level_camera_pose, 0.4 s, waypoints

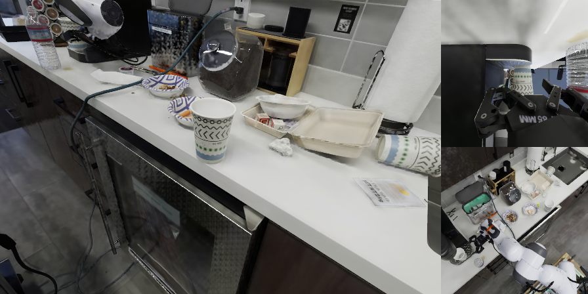R -536 209 996, -66 37 65, -70 0 -71, 88. Camera 299, 5 56 82, 100 -9 0
R366552499434537565430500429088

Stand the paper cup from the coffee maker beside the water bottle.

R355555509434538565430500429088
